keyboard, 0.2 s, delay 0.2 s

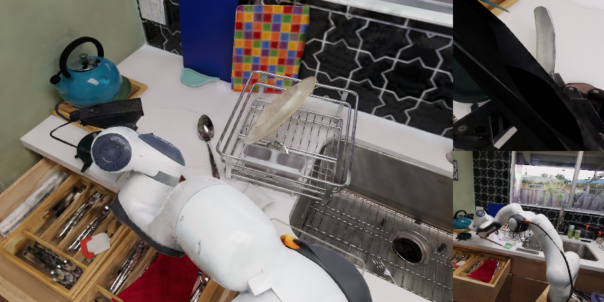R -269 662 633, -19 66 72, 97 0 25, 17. Camera 1002, 0 74 67, 100 1 0

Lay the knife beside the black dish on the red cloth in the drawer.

> d8 f1 s28 e1 x17
